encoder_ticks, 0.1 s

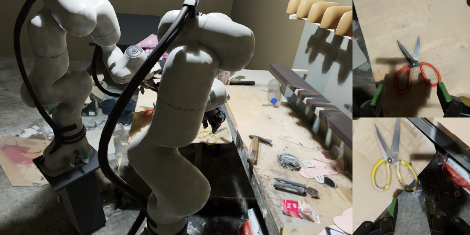R joints -6 15 30 -137 -44 161 64, 489 -59 99, 28 1 -96, 1 -100 0, 42. L joints 77 -19 -81 -163 10 184 -47, 465 327 134, 43 26 -87, 51 -86 -1, 79. Camera -321 -675 840, 58 60 -56, 72 -70 0
1984,2216,2393,484,1552,3875,2780,42,2928,1827,1122,191,2163,4147,1518,79

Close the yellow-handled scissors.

2067,2367,2347,629,1498,3822,2848,39,3300,1698,715,268,2067,4217,1380,78
